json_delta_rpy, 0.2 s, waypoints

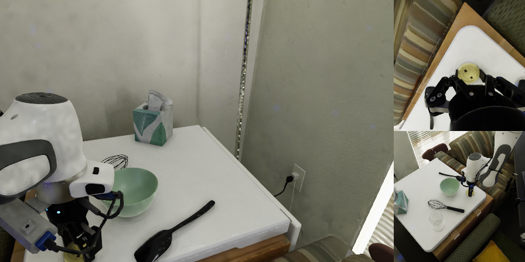R 513 49 7, -1 0 -100, -1 100 0, 66. Camera 328 -347 492, 75 48 -45, 55 -83 4

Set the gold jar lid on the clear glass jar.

{"arm": {"position": {"x": -4.7, "y": 6.4, "z": 46.4}, "rotation": {"roll": -0.1, "pitch": -0.3, "yaw": 0.1}, "grip": 0.29}}
